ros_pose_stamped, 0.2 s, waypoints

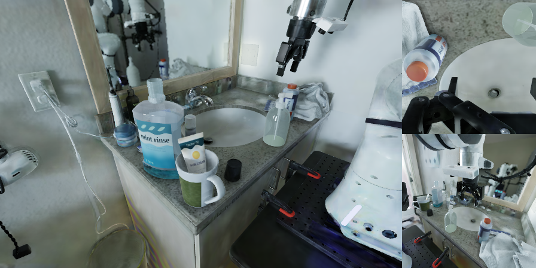R 323 -165 215, 11 0 -99, 7 100 1, 88. Camera 49 535 379, 61 -61 -50, -71 -70 -1
pose: {position: {x: 0.3231, y: -0.1653, z: 0.2150}, orientation: {x: 0.037, y: 0.998, z: 0.002, w: 0.055}}
gripper: {position: 0.0876}

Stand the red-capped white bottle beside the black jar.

pose: {position: {x: 0.3314, y: -0.2180, z: 0.2118}, orientation: {x: 0.023, y: 0.999, z: -0.004, w: 0.027}}
